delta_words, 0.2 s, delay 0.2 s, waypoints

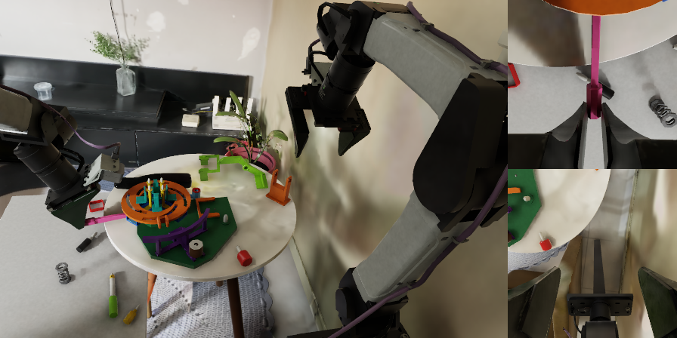R 159 322 584, -9 91 41, 98 0 21, 83. L -307 540 569, 46 88 11, 29 -3 -96, 15. Camera 560, 6 55 83, 99 -11 0

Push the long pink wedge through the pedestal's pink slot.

R right 0 tipaway 0 open 1 L right 7 up 14 away 4 tipaway 4 cw 1 tipright 4 close 15
